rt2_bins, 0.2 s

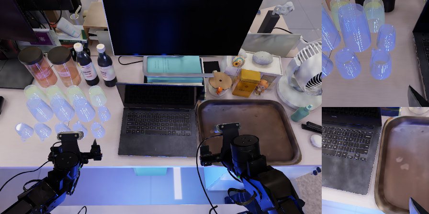R 243 -229 189, 68 17 -71, 18 -98 -6, 87. L 275 229 127, 87 2 -49, 3 -100 0, 87. Camera -4 -29 847, 51 -3 -86, -1 -100 2

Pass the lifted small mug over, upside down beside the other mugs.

0 128 126 128 123 127 128 0 126 129 132 129 126 127 0
